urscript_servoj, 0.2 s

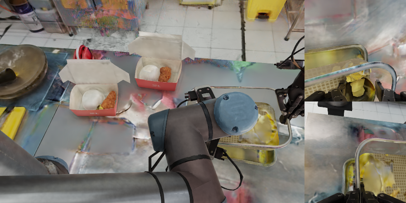R joints 76 -82 104 -90 -84 -14, 440 -249 171, -34 20 -92, 5 98 19, 4. L joints 23 -85 121 -125 -67 -58, 397 -19 132, 36 16 -92, 10 97 20, 56. Camera 71 5 769, 52 19 -83, 20 -97 -9
servoj([1.3229, -1.4308, 1.8222, -1.5659, -1.4623, -0.2400]) # right
rq_move(243) # right
servoj([0.4065, -1.4851, 2.1039, -2.1811, -1.1760, -1.0156]) # left
rq_move(92) # left

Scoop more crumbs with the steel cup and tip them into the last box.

servoj([1.3532, -1.2613, 1.5956, -1.2925, -1.4988, -0.1757]) # right
rq_move(255) # right
servoj([0.5307, -1.4507, 1.9323, -1.9833, -1.3858, -0.8671]) # left
rq_move(206) # left
